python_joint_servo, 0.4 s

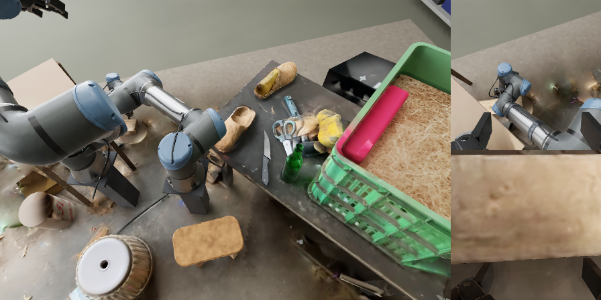R joints -37 -189 -29 -60 108 -134, 522 405 21, -32 9 -94, -6 99 12, 87. L joints -46 -53 -110 -84 70 40, 372 253 854, 50 1 -87, 0 -100 -1, 87. Camera -388 -448 1364, 48 10 -87, 11 -99 -5
right.servo_j([-0.644, -3.299, -0.502, -1.047, 1.890, -2.336])
right.gripper.move(0.087)
left.servo_j([-0.799, -0.919, -1.924, -1.475, 1.225, 0.694])
left.gripper.move(0.087)

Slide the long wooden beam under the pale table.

right.servo_j([-0.649, -3.250, -0.657, -0.999, 2.041, -2.191])
